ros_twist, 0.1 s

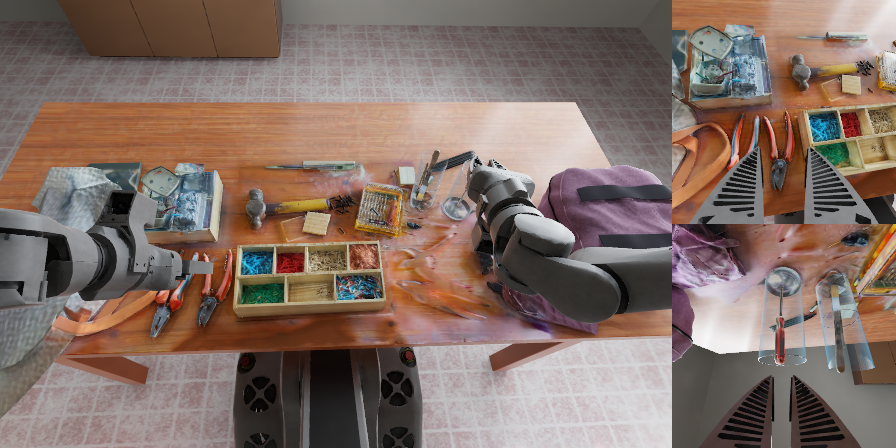R 663 -318 186, 85 -23 -47, 26 97 1, 21. L 466 254 140, 38 -14 -92, -11 -99 10, 59. Camera 188 22 742, 52 -5 -85, -4 -100 3

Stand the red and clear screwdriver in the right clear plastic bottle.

right_twist: {linear: {x: -0.021, y: 0.005, z: 0.062}, angular: {x: 0.00, y: 0.00, z: 0.00}}
right_gripper: {position: 0.021}
left_twist: {linear: {x: 0.000, y: 0.000, z: 0.000}, angular: {x: 0.00, y: 0.00, z: 0.00}}
left_gripper: {position: 0.060}
